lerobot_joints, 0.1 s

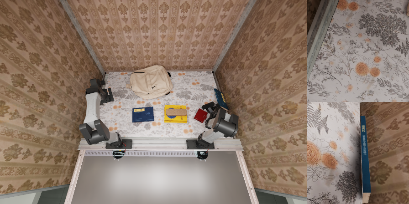R joints -30 89 8 60 2 -57, 265 -505 38, 79 -49 -37, -2 -62 78, 55. L joints 17 79 72 -57 -1 -2, 274 390 167, 41 14 -90, 32 -95 0, 73. Camera -171 4 956, 50 4 -87, 1 -100 -4
{"right_j1.pos": -29.7, "right_j2.pos": 88.7, "right_j3.pos": 7.5, "right_j4.pos": 59.9, "right_j5.pos": 1.8, "right_j6.pos": -56.8, "right_grip.pos": 74, "left_j1.pos": 16.9, "left_j2.pos": 79.2, "left_j3.pos": 72.1, "left_j4.pos": -57.4, "left_j5.pos": -0.7, "left_j6.pos": -1.7, "left_grip.pos": 99}

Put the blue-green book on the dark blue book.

{"right_j1.pos": -29.2, "right_j2.pos": 88.5, "right_j3.pos": 7.6, "right_j4.pos": 60.7, "right_j5.pos": 0.4, "right_j6.pos": -58.4, "right_grip.pos": 74, "left_j1.pos": 16.9, "left_j2.pos": 79.2, "left_j3.pos": 72.1, "left_j4.pos": -57.4, "left_j5.pos": -0.7, "left_j6.pos": -1.7, "left_grip.pos": 98}
